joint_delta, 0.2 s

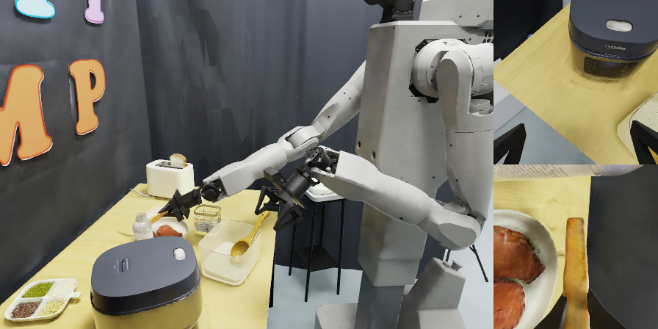R joints -39 -11 48 47 43 -25 6, 850 -96 133, 90 -1 -44, 44 -4 90, 14. L joints -11 4 -7 -127 40 54 -59, 494 249 293, 70 32 -64, 42 -91 1, 89. Torso joints -195. Base. Head 0 56. Camera 596 1007 725, -6 -94 -34, -100 6 0

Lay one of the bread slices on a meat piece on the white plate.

R485521508448506521481493
